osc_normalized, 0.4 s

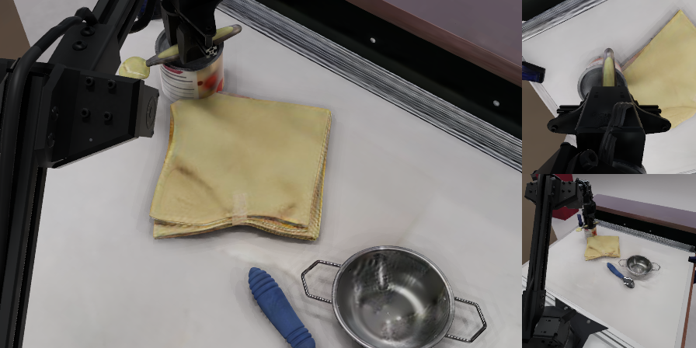R 430 198 69, -2 1 -100, -42 -91 0, 19. Camera 26 -170 621, 47 33 -82, 57 -82 0

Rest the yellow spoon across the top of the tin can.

[0.015, 0.005, -0.027, 0.000, 0.000, 0.000, 0.80]
